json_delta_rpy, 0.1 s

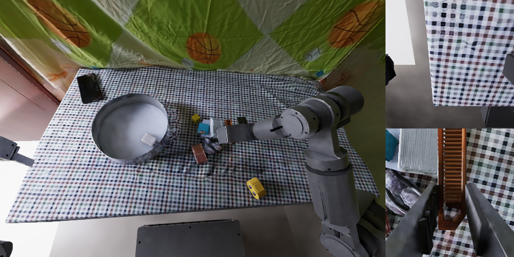R 489 -148 81, 34 2 -94, 7 -100 0, 21. L 412 535 104, -2 1 -100, 1 -100 -1, 96. Camera 265 51 580, 46 -9 -88, -6 -100 7

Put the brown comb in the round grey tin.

{"right": {"position": {"x": 8.0, "y": 16.8, "z": 0.7}, "rotation": {"roll": -0.2, "pitch": -0.6, "yaw": 2.7}, "grip": 0.17}}
